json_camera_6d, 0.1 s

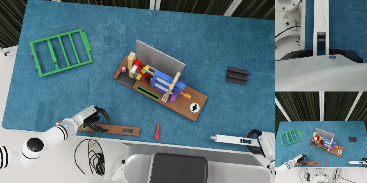R 456 207 1054, -52 12 84, 11 -97 20, 27, tips -9 77 132, -8 127 138, -15 90 84, -33 89 79, -52 94 76. L -115 127 969, 83 45 33, 5 -66 75, 45, tips -7 60 137, -6 126 144, 6 84 87, 23 85 82, 42 91 79. Camera 1118, 0 -21 -98
{"right": {"position": [0.456, 0.207, 1.054], "rotation": [-0.846, -0.196, -0.496, 0.106, -0.973, 0.203], "gripper": 0.027, "thumb": [-0.009, 0.077, 0.132], "index": [-0.008, 0.127, 0.138], "middle": [-0.015, 0.090, 0.084], "ring": [-0.033, 0.089, 0.079], "little": [-0.052, 0.094, 0.076]}, "left": {"position": [-0.115, 0.127, 0.969], "rotation": [-0.554, 0.609, 0.568, 0.051, -0.657, 0.752], "gripper": 0.045, "thumb": [-0.007, 0.060, 0.137], "index": [-0.006, 0.126, 0.144], "middle": [0.006, 0.084, 0.087], "ring": [0.023, 0.085, 0.082], "little": [0.042, 0.091, 0.079]}}

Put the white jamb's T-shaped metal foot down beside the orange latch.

{"right": {"position": [0.456, 0.207, 1.053], "rotation": [-0.845, -0.198, -0.496, 0.109, -0.973, 0.203], "gripper": 0.000, "thumb": [-0.009, 0.077, 0.132], "index": [-0.008, 0.127, 0.138], "middle": [-0.015, 0.090, 0.084], "ring": [-0.033, 0.089, 0.079], "little": [-0.052, 0.094, 0.076]}, "left": {"position": [-0.143, 0.134, 0.986], "rotation": [-0.620, 0.495, 0.609, 0.059, -0.745, 0.665], "gripper": 0.053, "thumb": [-0.007, 0.060, 0.136], "index": [-0.006, 0.126, 0.144], "middle": [0.006, 0.084, 0.087], "ring": [0.023, 0.085, 0.082], "little": [0.042, 0.091, 0.079]}}
